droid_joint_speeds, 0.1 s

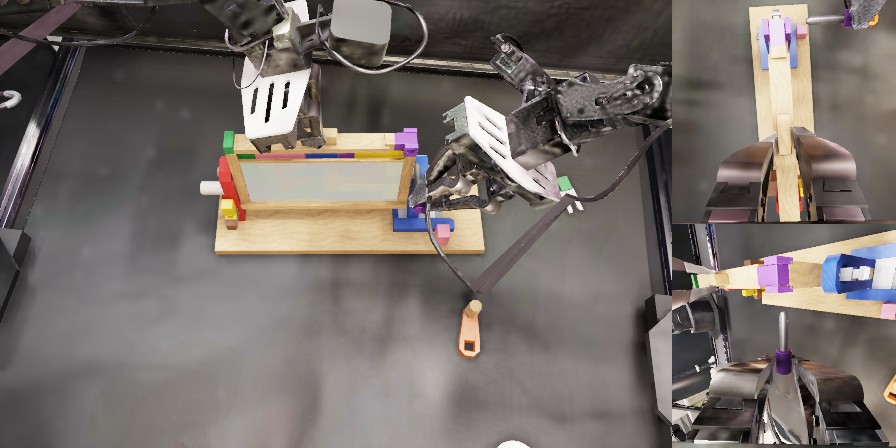R joints -30 -12 40 49 35 20, 113 -96 177, -10 70 -71, 4 -71 -70, 13. L joints 24 12 -1 -8 61 21, 173 21 189, -1 -32 -95, -100 -4 2, 10. Camera -168 -42 699, 42 5 -90, 11 -99 -1

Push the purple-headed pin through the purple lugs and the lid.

[0.00, 0.01, 0.00, 0.00, 0.00, -0.01, 1.00, 0.00, -0.01, 0.01, -0.01, -0.02, 0.01, 1.00]
